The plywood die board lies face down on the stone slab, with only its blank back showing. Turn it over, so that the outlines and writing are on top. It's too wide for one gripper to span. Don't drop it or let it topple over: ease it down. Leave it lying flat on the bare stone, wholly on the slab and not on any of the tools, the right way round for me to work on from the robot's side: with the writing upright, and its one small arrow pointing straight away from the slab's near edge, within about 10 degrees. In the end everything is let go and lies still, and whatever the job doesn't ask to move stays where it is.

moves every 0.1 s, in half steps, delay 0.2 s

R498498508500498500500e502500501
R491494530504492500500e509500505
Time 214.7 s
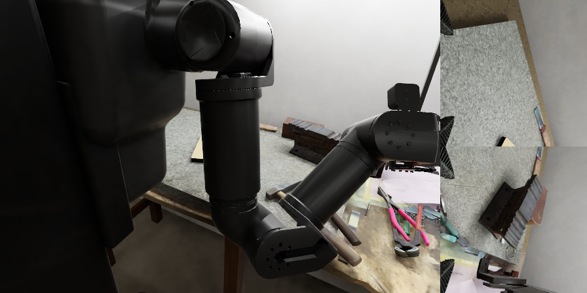C529 R593592407508557582599502489095e515584331 L405591514565557550560501420095e364578404

R480486563508484498500e518500513
R469480593511478497500e526498518
R452472618514472499500e537496525
R436466632517466499500e542494530
R419462641517460499500e549490535
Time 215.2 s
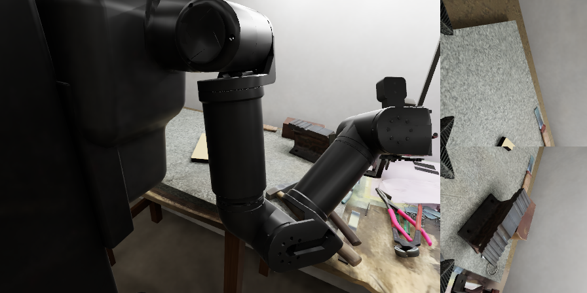C529 R586588425496549587600502504095e520583335 L405591514565557550560501420095e364578404

R401462644516458500500e554486538
R384462640515458502500e558482540
R371466628514456504500e558478540
R364474612511456505500e559474541
R363486595506460506500e559470541
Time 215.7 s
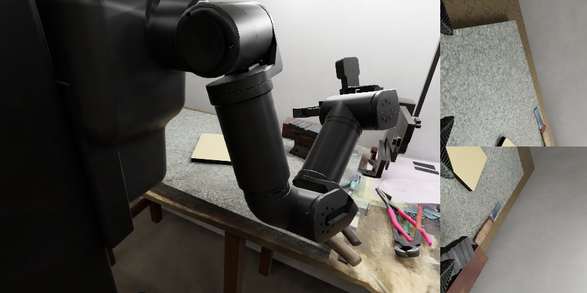C529 R555578464458533584590501544095e534579344 L405591514565557550560501420095e364578404

R366502575500464507500e559466538
R375516555495468509500e557462533
R390532539489474510500e555458529
R411546523485480510500e553458525
R434562512481488507500e549456520
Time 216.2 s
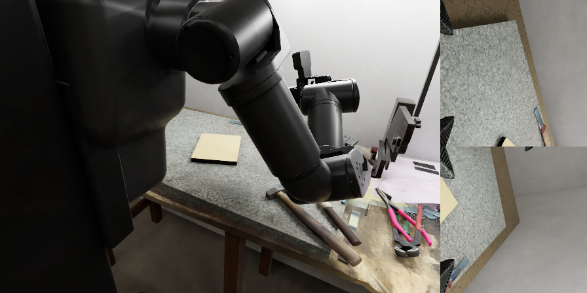C529 R522581480433529568573512567095e548570352 L405591514565557550560501420095e364578404

R458570503478494505500e545456515
R480578495475498506500e542456512
R502578489476504504500e537458508
R521580485476510502500e534460502
R534576483476512502500e529464502
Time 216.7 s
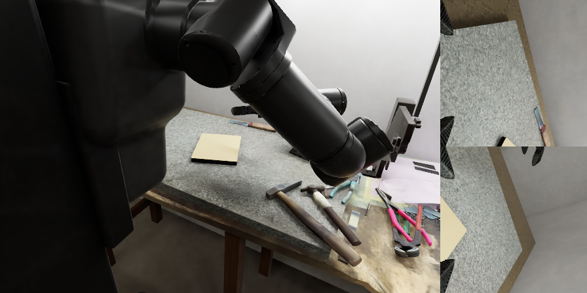C529 R513596480429534561570529565095e557561356 L405591514565557550560501420095e364578404

R543570484478514498500e525468501
R544560485480514498500e522472499
R540548484485512498500e517476499
R535536489489510498500e511482497
R523522493494504499500e505490499
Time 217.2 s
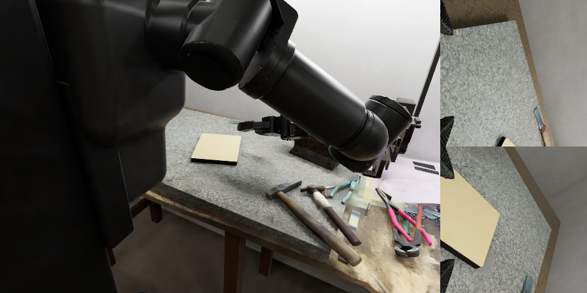C529 R522614475436546562577541549095e563554356 L405591514565557550560501420095e364578404

R511508497e503496499
R504500500
hold
hold
hold
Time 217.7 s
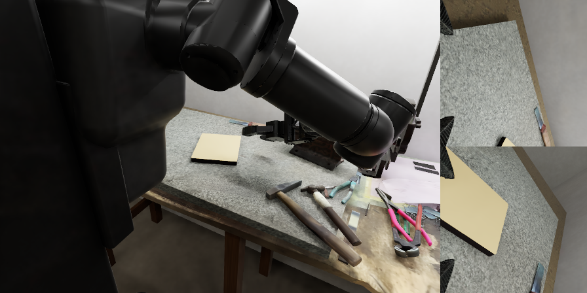C529 R524615475437547562577542548095e564553356 L405591514565557550561501421095e363577404

L509500501e499500502
L530498504503506499500e494496506
L562496505507516497500e487492513
L590498503508520495500e482488517
L613504496506524494500e479484523
L631506484505526491500e474482527
L642510469503526488500e473478528
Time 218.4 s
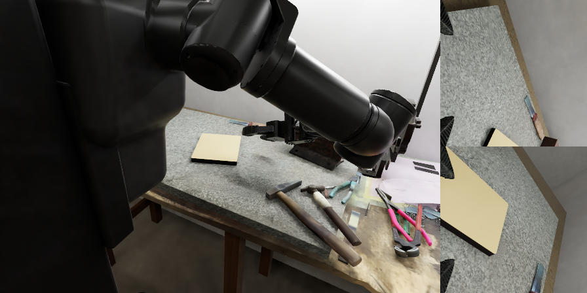C529 R524615475437547562577542548095e564552356 L423589515573552544550504413095e360575408

L644516452499524486500e471474529
L636522438493520484500e471472529
L625532426485516482500e472470530
L606542422479510485500e472470530
L584554420474502489500e473468528
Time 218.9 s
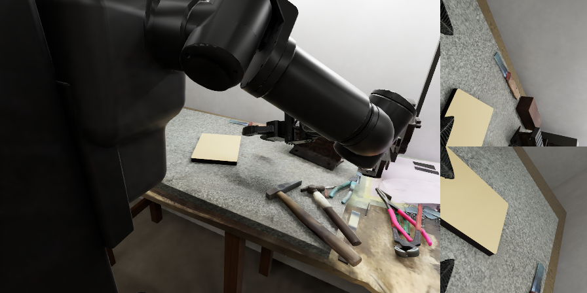C529 R524615475437547562577542548095e564552356 L462592502588539528533493406095e353568416

L561558422470498491500e474468527
L537568427467494496500e478468524
L520574437467490504500e481472524
L505572445470488507500e486474519
L496564456475490506500e488478516
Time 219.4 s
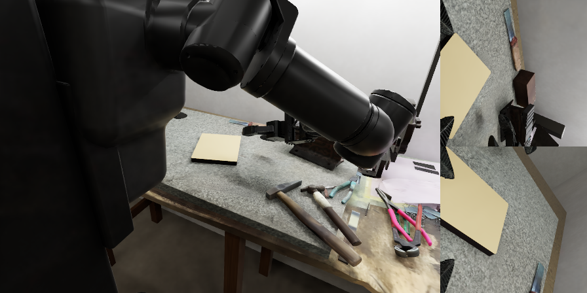C529 R524615475437547562577542548095e564552356 L474607485588541524539467414095e348561422

L492552467481492505500e491484511
L491536480487494506500e494490506
L495514490495498504500e496496502
L498504496
hold
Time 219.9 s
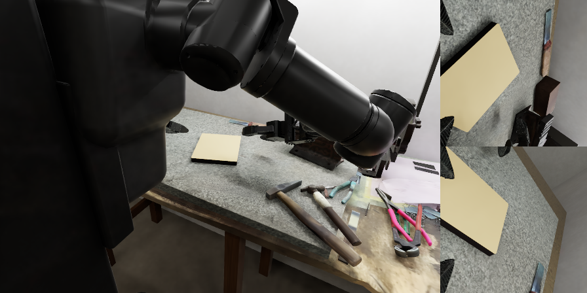C529 R524615475437547562577542548095e564552356 L473615480585547524545458421095e346558425

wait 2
R498504508496504500494 L504504509495498501495
R494508517490506501494 L508508517491496504495
R488504532481512505488 L514506534482488506488
R486504543474518508490 L519506542475480506489
R486498550475522511486 L524500550472476504486
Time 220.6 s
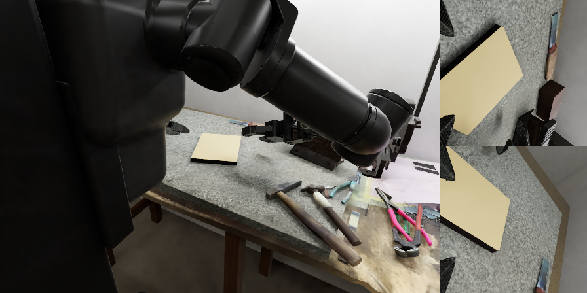C529 R524618478441554560580548536087e562553362 L474618483581553523552452429088e351561428

R487498548472524511490 L525500548469476505490
R485500547471524513487 L525500551469476505487
R485498552473524514491 L527500549470476503490
R485500547478520510490 L524504545476480502489
R485502545483516508493 L523504540478484501492
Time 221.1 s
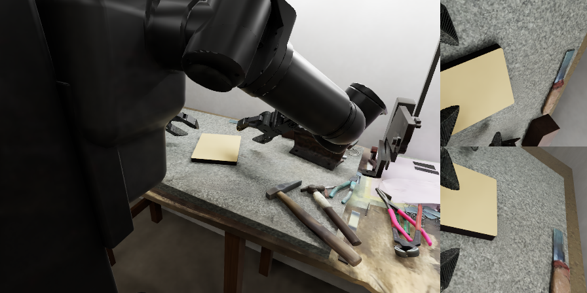C529 R522621487447563557579561505071e558554374 L479620492574563523566439456072e361568434

R485510545489510507495 L523512540488490500495
R484516546495504504500 L526518542496494500500
R480522530 L523528523
R479528515 L522528511
R475522506 L523518500
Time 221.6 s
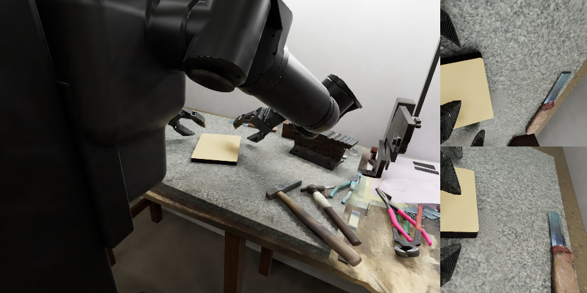C529 R519624497449566555576564494064e551553386 L484624501571567523570436468065e371572439

R467510504 L527506498
R466498503 L528498496
R468494499 L525494494
R478494498 L516494496
R478494498 L515494495
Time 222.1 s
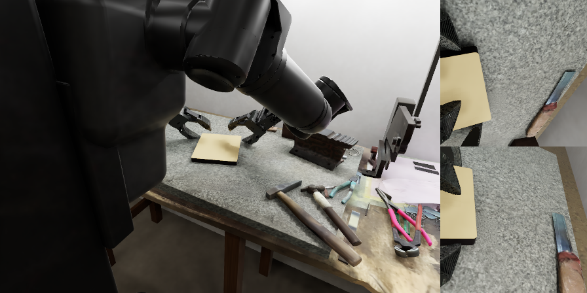C529 R516627498451567555578563492064e548555388 L488627501570567524571437469065e376574439

R477494500 L513494494
R477494500 L513494494
R477494500 L511494493
R479494499 L511494493
R479494499 L511494493
R479494499 L511494493
R479494499 L511494493
R479494499 L511494493
R479494499 L511494493
R479494499 L511494493
R479494499 L511494493
R479478499 L513478494
R479460499 L513460494
R486428503502500504500 L518426497499506495500
R490406505502502504500 L523402500500508493500
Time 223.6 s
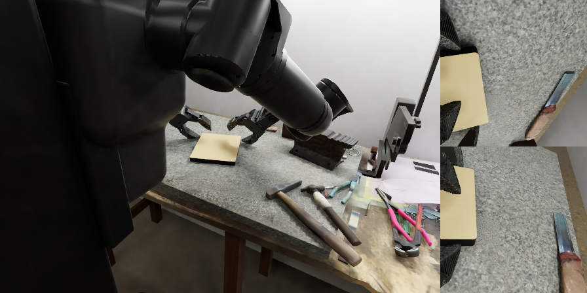C529 R515625497451568555577563492065e549555386 L488625501569568524572438469066e376574441

R495394509504506505500 L528388508502510492500
R497396505504508505500 L531388507501512494500
R499398502511508502500 L535388512508516491500
R501402498514510499500 L537392516514518488500
R498416496525510497500 L536408510521518485500
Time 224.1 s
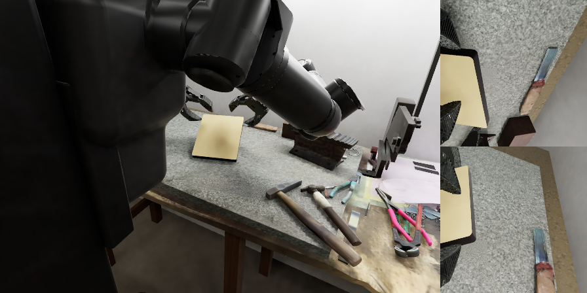C529 R518602498456567560577563487065e553554381 L491603504572567519568437463066e377569448

R497428493534508495500 L534420506529518480500
R492450486536506491500 L530436497532518478500
R489460487537504490500 L526446492531518476500
R486474485535502489500 L522464487531518476500
R485480486535502489500 L521470489531516476500
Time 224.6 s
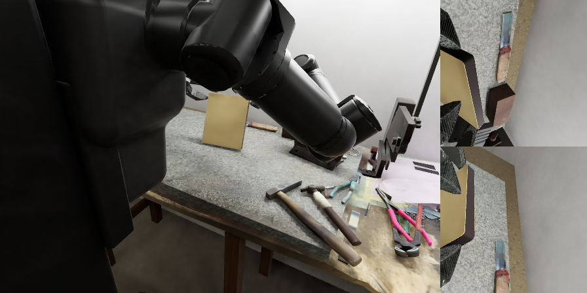C529 R522584498470548583583556498065e555561364 L497585509584548525551444435066e375566450

R485488486536500487500 L519480484531514476500
R483494485536498487500 L516484482532514475500
R483504485534498486500 L515496476531514476500
R481510486533496485500 L512504477531512476500
R479514488533494485500 L510506476528510477500
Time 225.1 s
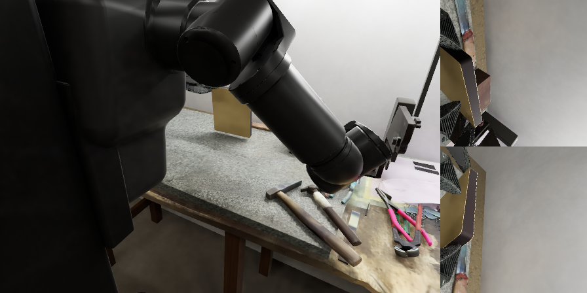C529 R523581497477523595590543511065e553566352 L499581510593524528536458417066e371569443

R481516489533494485500 L507510474527510479500
R481514493523494488500 L507508476520508482500
R480512495516494493500 L508508479513506487500
R484500500508496498500 L511500481505506491500
R484500500 L510500483500504496500
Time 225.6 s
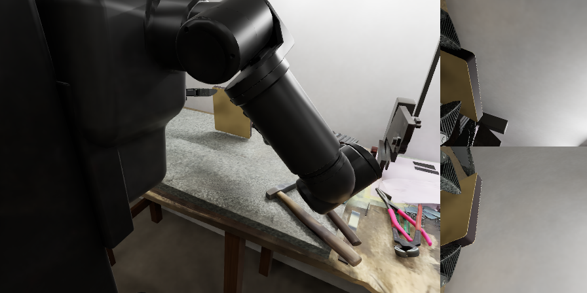C529 R522582495476502597594525523065e548571346 L499582509596503527527475407066e370573436

R484496500 L510494483
R484494500 L510494483
R484494500 L510494483
R484494500 L510494483
R484494500 L510494483
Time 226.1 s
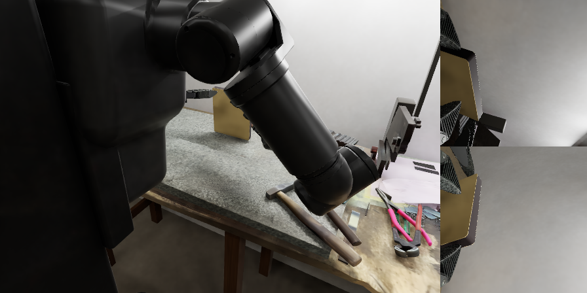C529 R522583495476502597594525522065e547572345 L499583509596502527527475407066e369574434

R484494500 L512494484
R484494500 L512492484
R484494500 L510492483
R484494500 L510494483
R484494500 L512492484
R484494500 L512492484
R475496487 L503496472
R467498473 L495498457
R457502455 L485502440
R452506445 L479504431
R449510441 L476506424
R447510440 L476506424
R447508440 L476506424498506499500
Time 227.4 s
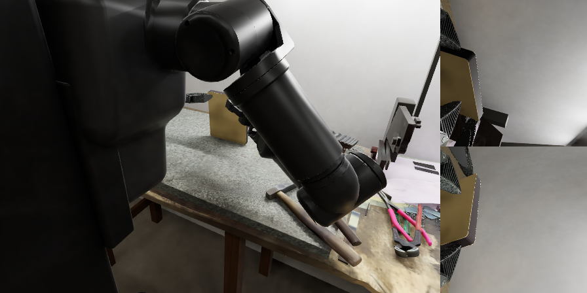C529 R516585485477502597594525522066e546571337 L493585499596502527527475407066e363572428

R447512440 L476508424498506499500
R447516440 L476510424
R447516437 L474512423
R444518434 L473514421
R443520433 L470516419
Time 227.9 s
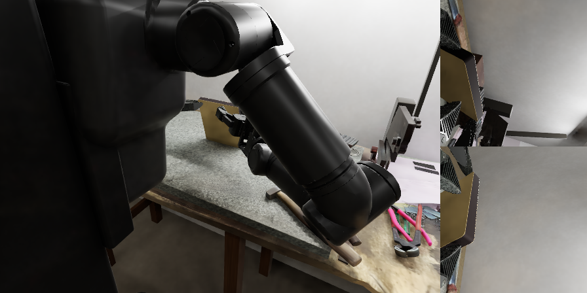C529 R508587471477501597594525522066e545569326 L484587485596501527526476407067e353567418

R440530426495496504500 L467526412493504500500
R437536419491496506500 L464534406489504503500
R444540431481498512500 L471538417479502511500
R450540444471500517500 L477538430471500517507
R459534456467500520500 L485532440467502520500
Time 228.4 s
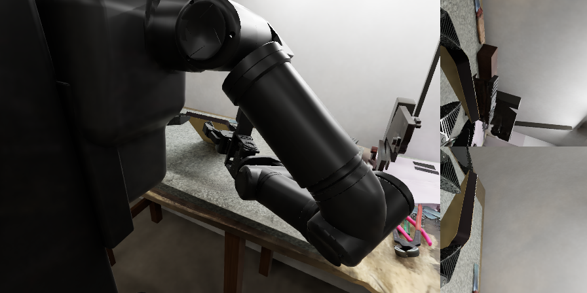C529 R497597453478511597593532518066e544565316 L474597467595510529530467410067e343559410

R463532464466500521500 L490530447464502520500
R468528471464500520500 L495528455464502520500
R472526476464502520500 L497526458464500520500
R477526484467502520500 L501526463465500519500
R479530488467500520500 L502530466465502519500
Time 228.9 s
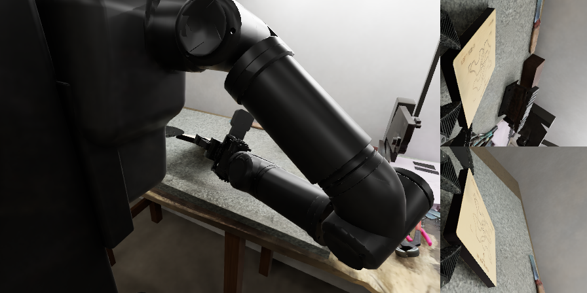C529 R491609444477540589585552498066e546562314 L469609459588540524544448426067e338551413

R480538490468500518500 L504540470468502518500
R483544494472502516500 L507544474471502517500
R485544498484500511500 L507546476478502510500
R485538502493500508500 L509540482489502503500
R484528500497498505500 L507530481494502499500
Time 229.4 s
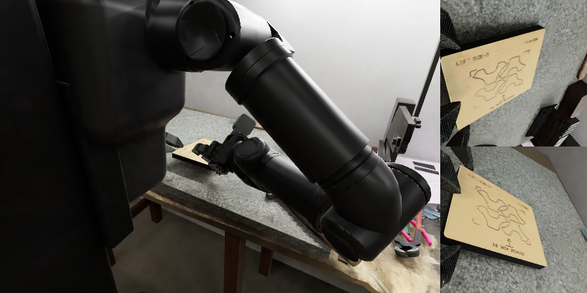C529 R489622441473558577579559482066e547563317 L467621455580558515554441440067e339551419

R484518500 L509518482495502497500
R486504503 L509504485496502495500
R486496503 L509498485496504495500
R486496501 L509498482495504497500
R484496500 L507498481
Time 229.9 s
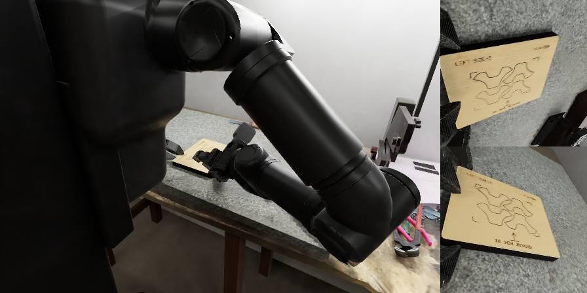C529 R489627441473559576578559481066e545565318 L467626455580559514554441441067e341554419

R484496500 L508498479
R484496500 L508498479
R485496498 L508498479
R485496498 L508498479
R484496500 L508498479
R484496500 L508498479
R485496498502498504507 L506498478
R485496498 L506498478
R485496498 L508498479
R484496500 L508498479
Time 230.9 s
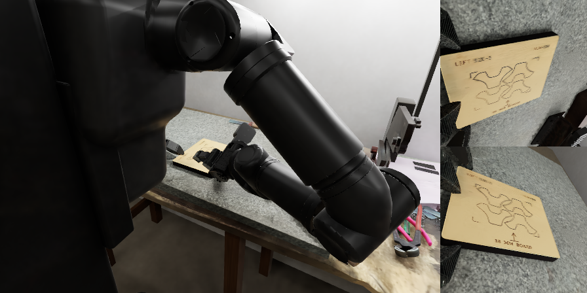C529 R489627441473559576578560481066e545565318 L467626455580559514554441440067e342554419

R484496500 L506498478
R480494502500504504500 L507496492497508498500
R476492509501508503500 L507492504497512498500
R469490516502514504500 L508492526497518498500
R465490523502518504500 L512492542498522496500
R462490528502520504500 L515492556500526496500
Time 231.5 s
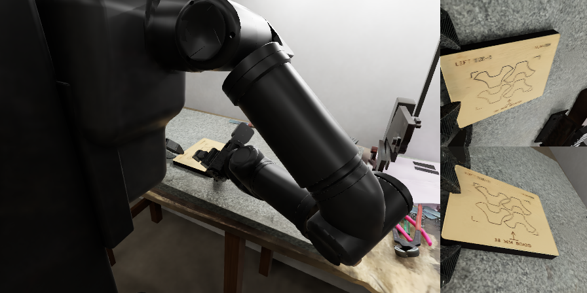C529 R489627443480559578577559476066e540568318 L467626458580559507550440437067e343554425

R465492535504522505500 L519492561500526496500
R464492539504524505500 L523492563502526497500
R466492540503524502500 L527490563500526496500
R467494543503524502500 L530490563500524496500
R472494546502524504500 L535490561500524496500
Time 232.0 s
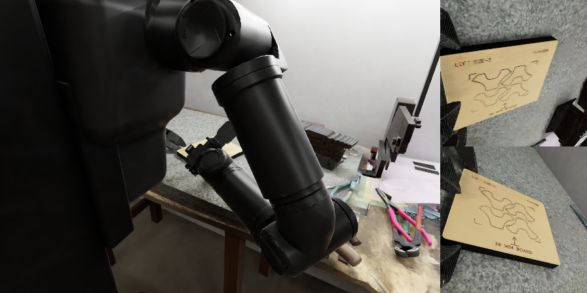C529 R484626451497558582571559460066e525578322 L469626473581558489533440427067e353556440

R477496542502520504500 L535490554500522496500
R481496540502518501500 L534490549498520496500
R490494517503512499500 L522488537498512496500
R496490495 L512486531
R510482480500498500500e531492488 L501476517500498500500
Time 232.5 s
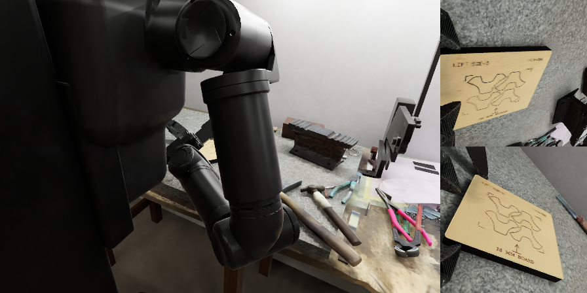C529 R479625460511556582562560450065e511584327 L475625487578557475519440422066e366559452

R519470476498494499500e549488485 L494466510500494500500
R532472482499490497514 L495468501501490498500
R540482484501486498500 L494484491500486500500
R571492491502476497496 L495494474500476500514
R595498494500466496490 L495500469500466500500
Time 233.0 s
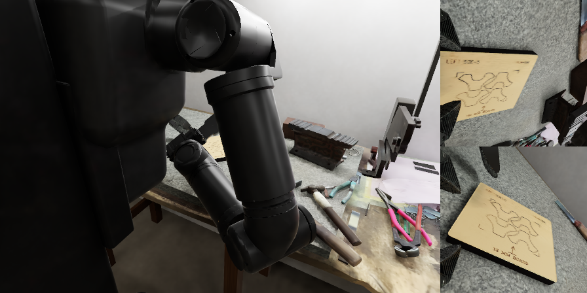C529 R482620455503557582565562455073e522579325 L475619489580556481524440424065e363558450

R622498511501462491490 L495504457498460499496
R627496526502458492500 L496504456498456499491
R626496551503458490500 L497504451496456500490
R621496566502460489500 L499504452496456500495
R601490587502460492500 L501502456497456498500
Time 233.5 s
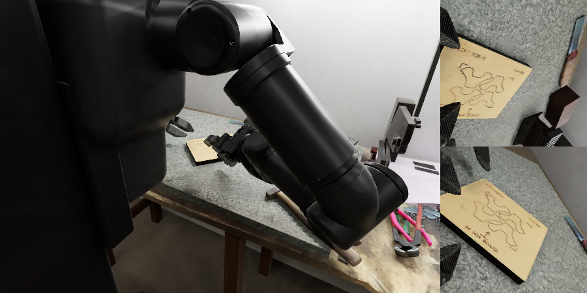C529 R502621457470556577576563484064e549566331 L474619483581557513552441438066e353562432

R589488603504460493500 L501502456498456496500
R558486608505462496500 L502502459497460498500
R538484607505464496500 L503502457497462498500
R516490582502474497500 L505502468498472496500
R508494561502484497500 L509508470495482497500
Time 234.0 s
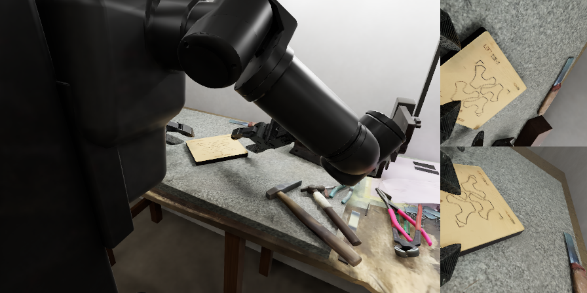C529 R518621477444556561577561515064e558559357 L473619475570556545572441462065e353569410

R496518533501488498500 L509524485498486499500
R494536522501490498500 L518538483498490499500
R481530507499494497500 L522534490497494501500
R475514499 L531514500
R479500492500502500500 L526498511501502498500
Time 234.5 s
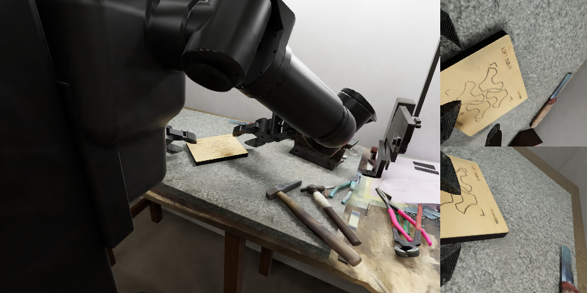C529 R516625485438556555576560524064e556557372 L477625470565557551575440472065e358574399

R488500486500506500500 L518498513501506498500
R496500476499514502500 L506498520500514500500
R493500470501520503500 L498496527500522500500
R488500462501524503500 L495496539503528499500
R486502457500528504500 L497496543503530499500
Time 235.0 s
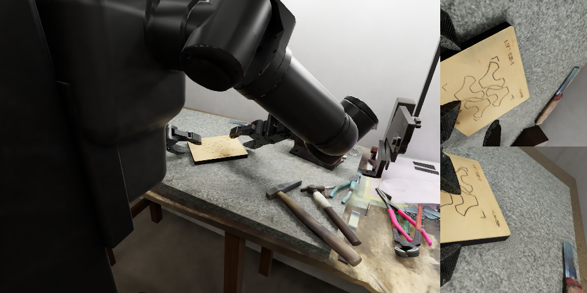C529 R515625483446557561579559516064e555560365 L480626473569557544572440465065e360575406

R480502455500528504500 L501494548503530499500
R477504453500528504500 L505494545503530499500
R471504455500528504500 L510494546501530498500
R469504455498528503500 L515492542500530500500
R467504461498522503500 L515494533500526500500
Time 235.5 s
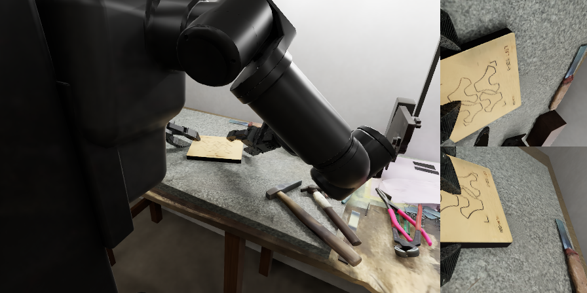C529 R514625473468557576580559491064e553566346 L480626483580557521557440444065e358570426

R469504470500518504500 L518492525501520498500
R480504483501508503500 L514492511499510497500
R483504490 L508492502
R490502497 L509494494
R492502498 L508494491
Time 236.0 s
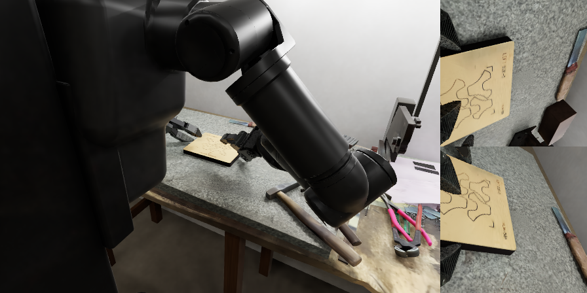C529 R511625469475556579578560482064e549569337 L481626489581557513552441438065e361567436

R492502498 L508494491
R492502498 L508494491
R494502499 L508494491
R494502499 L507494492
R494502499 L507494492
R494502499 L507494492
R494502499 L507494492
R494502499 L507494492
R494502499 L507494492
R502500492 L498494499
R511500486 L490492505
R520488482 L481482512
R530476485 L474478519
R539464486 L470470522
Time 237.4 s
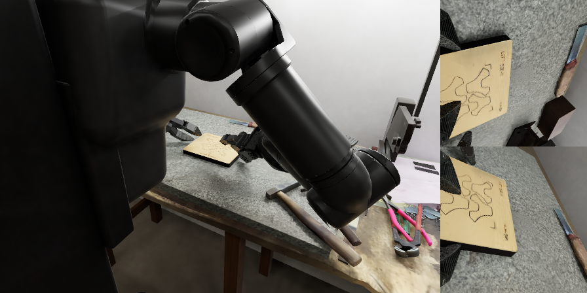C529 R511624466473556578577561483064e550567335 L480623488582556511549438439065e360566437

R540462484 L468466522
R550462479 L458466531
R558466474 L449468537
R551474477 L457478532
R541482483 L467486524
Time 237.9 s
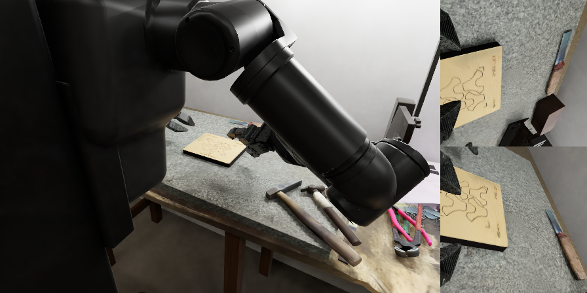C529 R519615462473555579577562483064e555561330 L472614494583555510549438439065e355560439

R526490492 L480498514
R517496499 L488504512
R511498502 L491506506
R511498502 L494504506
R511498502 L494504506
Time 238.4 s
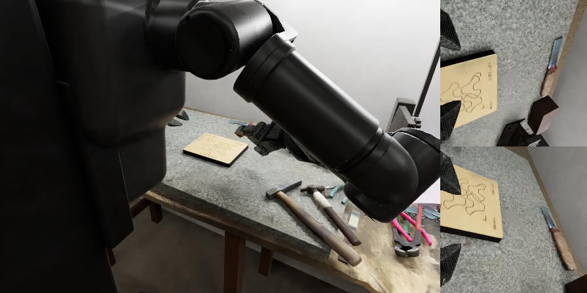C529 R523613459473556578578561483064e558556327 L469612496583555511549439438065e353557440

R512498503 L494504506
R508498502 L494504506
R506500501 L495504504
R504500500 L498502503
hold
hold
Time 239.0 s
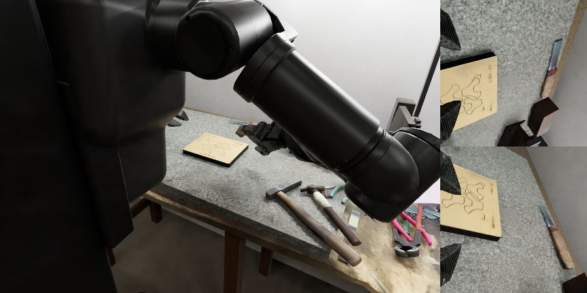C529 R524613459474556579578560483064e558556327 L468612497582556511550439439065e353557440

hold
hold
hold
hold
hold
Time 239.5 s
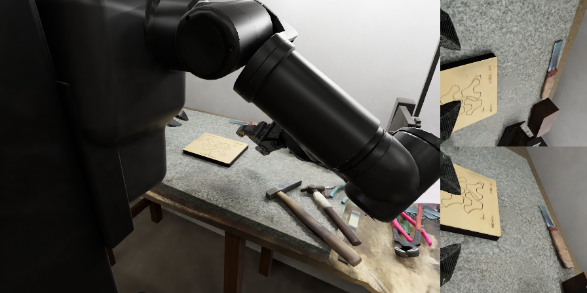C529 R524613459474556579578560483064e558556327 L468612497582556511550439438065e353557440

hold
hold
hold
hold
hold
